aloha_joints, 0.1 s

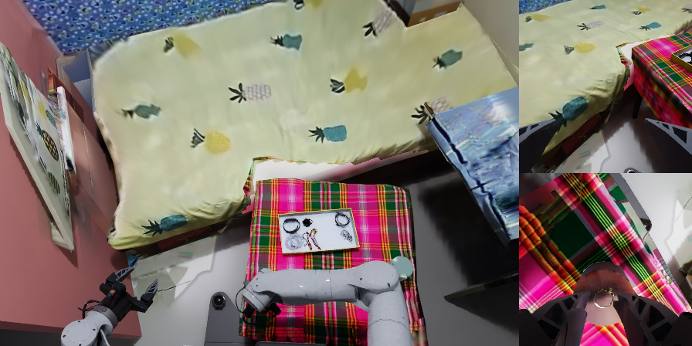R joints -35 -77 -12 -99 -25 41 72, 229 53 54, 0 0 -100, 64 77 0, 28. L joints 134 -72 -149 -120 -12 27 -68, 255 416 251, 75 -29 -59, -38 -93 -2, 79. Camera 74 46 1357, 44 3 -90, 4 -100 -1
[2.333, -1.256, -2.601, -2.094, -0.217, 0.463, -1.183, 1.00, -0.611, -1.350, -0.205, -1.730, -0.444, 0.715, 1.259, 0.36]

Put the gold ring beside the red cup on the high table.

[2.333, -1.256, -2.601, -2.094, -0.217, 0.463, -1.183, 1.00, -0.532, -1.298, -0.174, -1.851, -0.425, 0.751, 1.337, 0.41]
